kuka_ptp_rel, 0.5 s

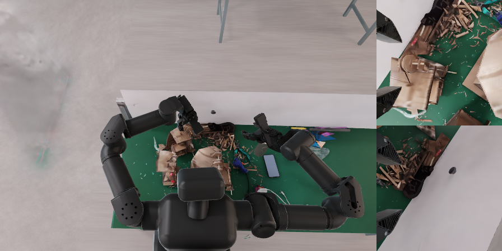R joints 26 -87 -38 -130 -90 54 -8, 475 -299 347, 65 27 -71, 53 -83 16, 71. L joints -96 30 -90 -96 -5 9 -85, 498 38 318, 13 -5 -99, -54 84 -11, 72. Camera -106 33 1394, 49 0 -87, 1 -100 0

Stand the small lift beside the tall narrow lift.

R: PTP_REL {A1 0.04, A2 -0.13, A3 0.04, A4 0.03, A5 -0.08, A6 -0.12, A7 -0.05}
R: GRIP(71.2)
L: PTP_REL {A1 -0.19, A2 -0.01, A3 -0.21, A4 0.00, A5 0.19, A6 0.02, A7 0.17}
L: GRIP(72.1)
